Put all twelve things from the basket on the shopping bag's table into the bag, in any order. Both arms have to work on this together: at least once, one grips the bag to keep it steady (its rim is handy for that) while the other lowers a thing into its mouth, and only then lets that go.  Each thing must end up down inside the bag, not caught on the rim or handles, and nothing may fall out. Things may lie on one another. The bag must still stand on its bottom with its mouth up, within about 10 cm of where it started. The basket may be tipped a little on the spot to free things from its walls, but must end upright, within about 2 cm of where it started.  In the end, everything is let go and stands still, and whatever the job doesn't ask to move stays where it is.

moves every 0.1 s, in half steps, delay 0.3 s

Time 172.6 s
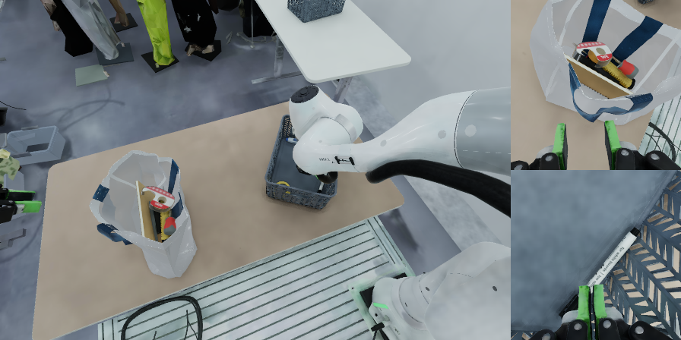C558 R553680352530595493593472523001e598558278 L387610300547580537577483438033e389564160

R503504467503534486499
R505504467501534487499
R506504470501532487499
R503504475502526490499
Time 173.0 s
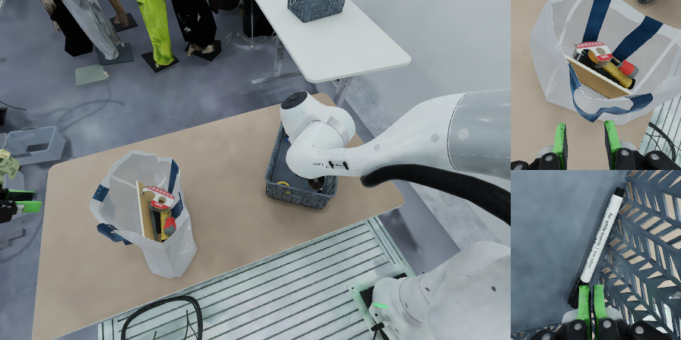C558 R554680347537592488593463501001e596558278 L387610300547580537577483438033e389564160

R499504480501520492499
R499500487500512496499
R500502489500512496499
R501502487502514494499
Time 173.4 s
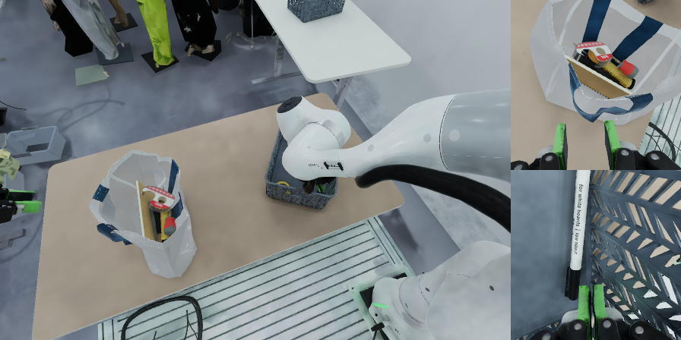C558 R555681341542589481587455479001e595559279 L387610300547580537577483438033e389564160

R502502484500514494499
R500502483500516494499
R501502487500514496499
R500502496501506498499
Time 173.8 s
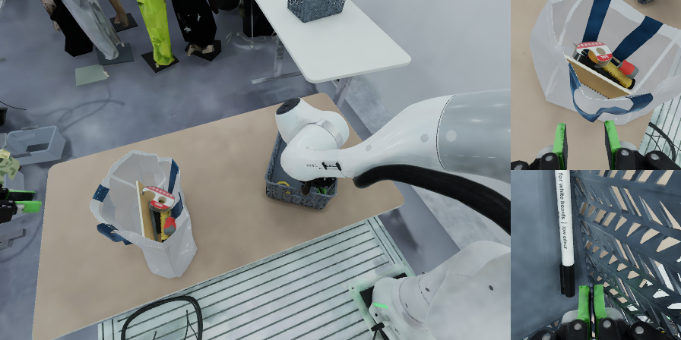C558 R555682339543588478583452472001e595559279 L387610300547580537577483438033e389564160

hold
hold
hold
R499520491498498499499
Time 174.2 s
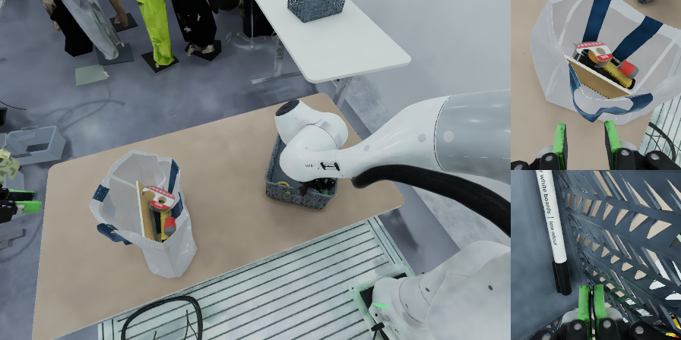C558 R555682337544587476580450466001e594559280 L387610300547580537577483438033e389564160

R500540483497496497499
R499544487
R499528497
R492508510504504510499
R484504513510508519499
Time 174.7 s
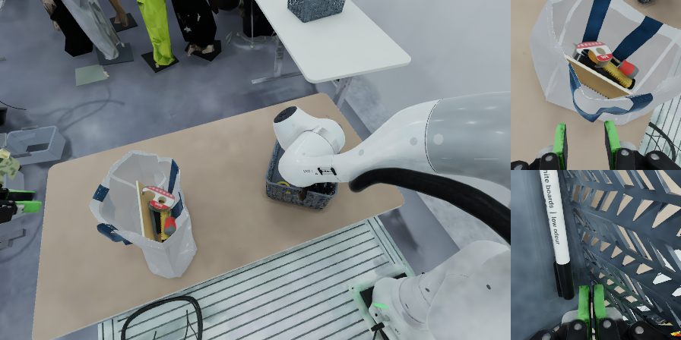C558 R555689334546586475579448468001e593560281 L387610300547580537577483438033e389564160

R484502513512510524499
R483502510510510523499
R480504511510510523499
R481504514510508523499
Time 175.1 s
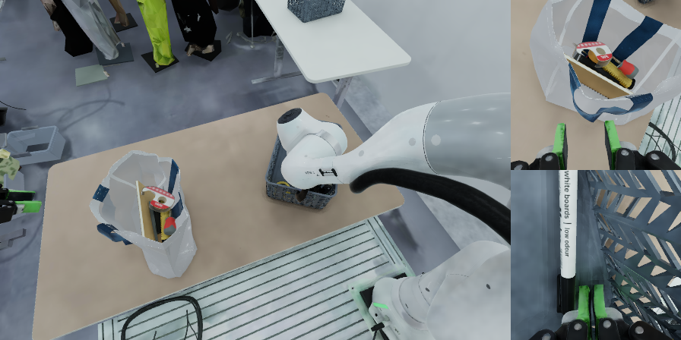C558 R552689337535591479583460461001e594559280 L387610300547580537577483438033e389564160

R490478509507506516499
R497454503502504505499
R493450512507512505514
R485464520514522508514
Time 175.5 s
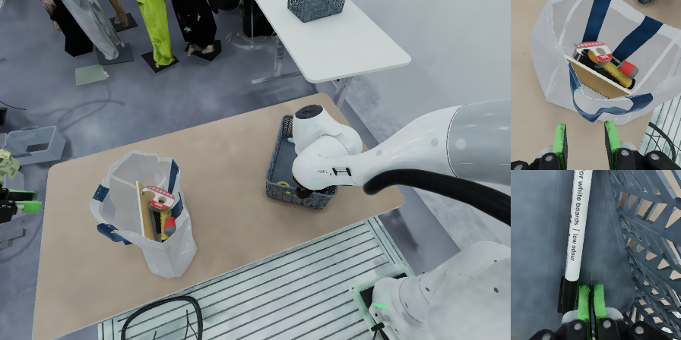C558 R549689340519597484585475453001e599557275 L387610300547580537577483438033e389564160

R487476523518524509527
R487474523518524509518
R494484515509514506514
R501498503502502501510
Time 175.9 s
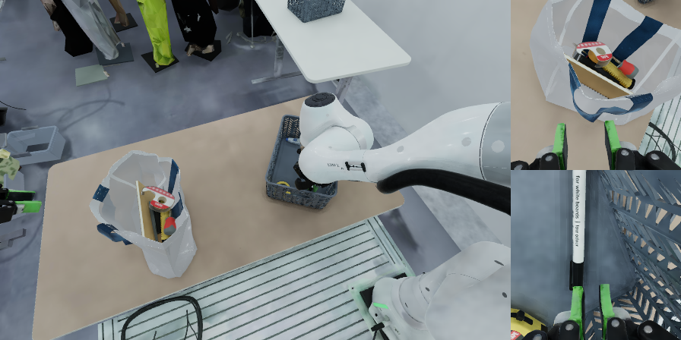C558 R546680344513599490579484441015e604556271 L387610300547580537577483438033e389564160

R503504499
hold
hold
hold
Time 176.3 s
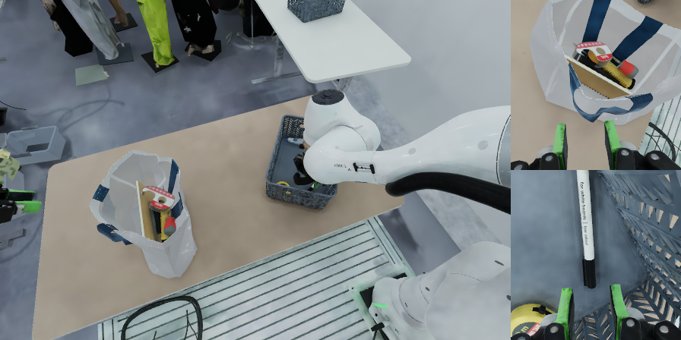C558 R545678345510599493576488436030e606555269 L387610300547580537577483438033e389564160

R502520501
R503536499
R503544499
R502526501
R502516501498500499500
R503516499
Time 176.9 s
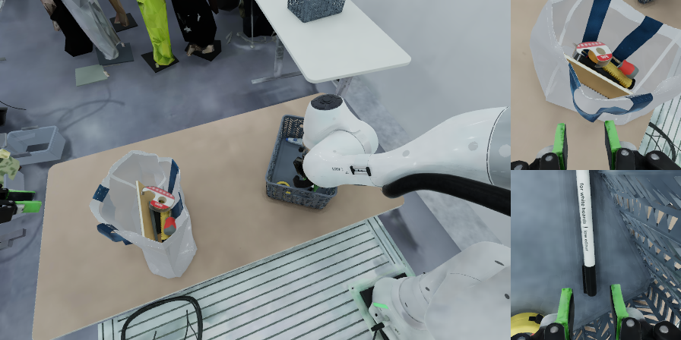C558 R546684345510599493576488436030e604556271 L387610300547580537577483438033e389564160

R501520498
R499516502
R500514500
R500514500
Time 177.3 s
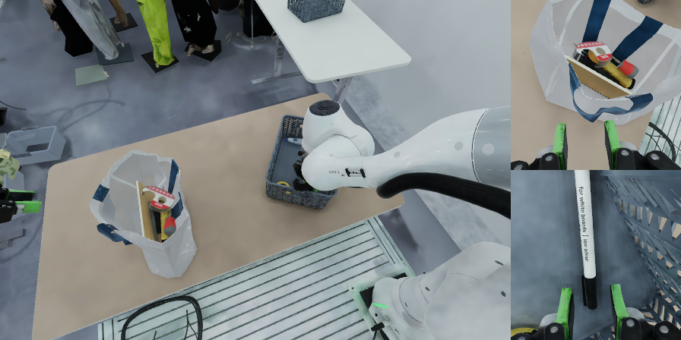C558 R546687345511599493576487436030e603556272 L387610300547580537577483438033e389564160

R501516498
R500512500
R500508500
hold
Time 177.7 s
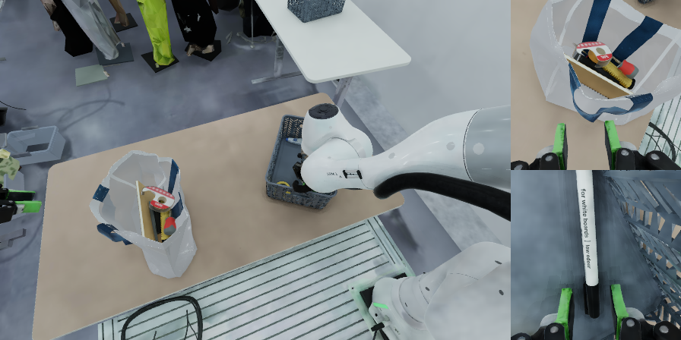C558 R547690345511599493576487436030e601557274 L387610300547580537577483438033e389564160

R498502499498500499470
R498502499498500499470
R498500499498500499472
R498500499500500500481
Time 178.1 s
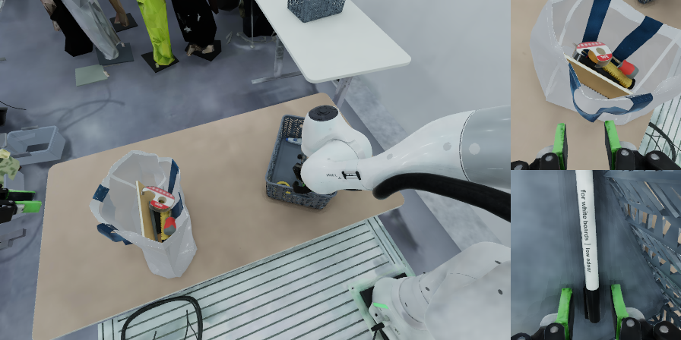C558 R547690345511599493576487436027e601557274 L387610300547580537577483438033e389564160

R500500500500500500487
R500500500500500500487
R500500500500500500487
hold
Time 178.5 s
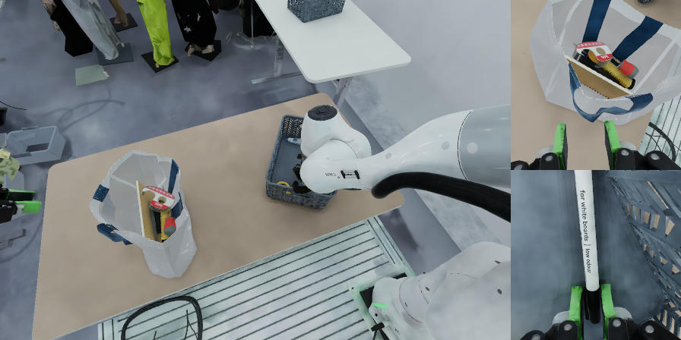C558 R546691345511599492576486436013e601557274 L387610300547580537577483438033e389564160

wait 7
R499470502
R497438503
R495400502
R496392500
R484394496
R473398491
R452408481500490500490
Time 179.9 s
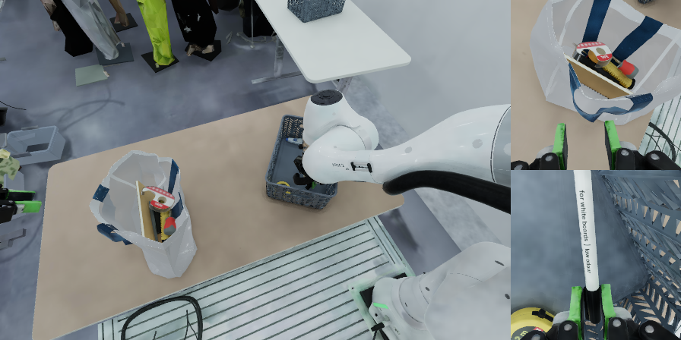C558 R545673346511599493576487436013e606555268 L387610300547580537577483438033e389564160

R441414476500482504490
R428426469502480505490
R427432468500480504490
R422436464500478504490
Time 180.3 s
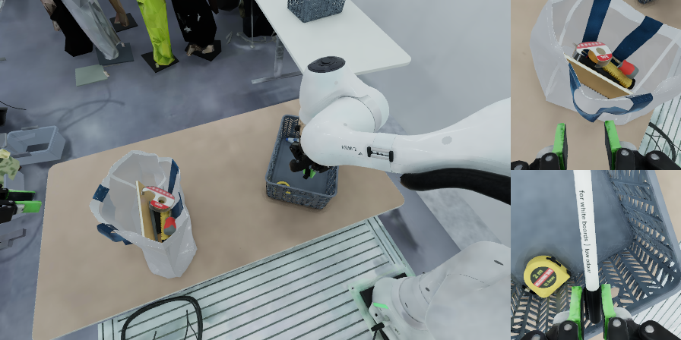C558 R536653343510599494580489442013e609555263 L387610300547580537577483438033e389564160

R420438468500480504490
R431450472500484504490
R441462476499486502490
R445470480501486503490
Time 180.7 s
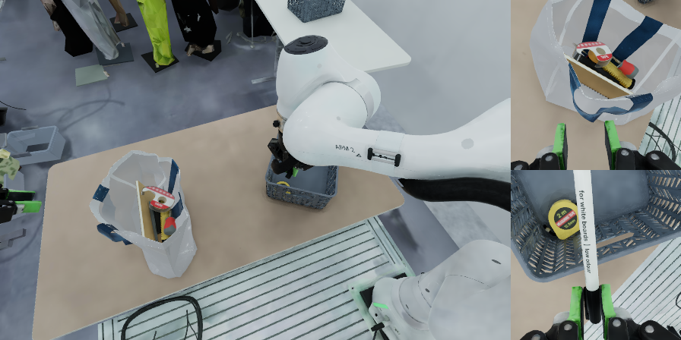C558 R519639335506600497589493455013e607555263 L387610300547580537577483438033e389564160

R466480488499492502490
R465482484499494502490
R454480481501490503490
R433474473501486503490
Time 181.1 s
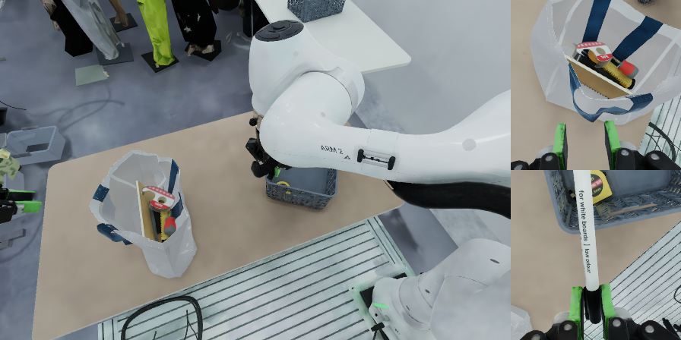C558 R508632330504600497593495464013e603555265 L387610300547580537577483438033e389564160

R461486484500492500490
R465490490500496500490
R451488482501492503490
R430482470501490503490
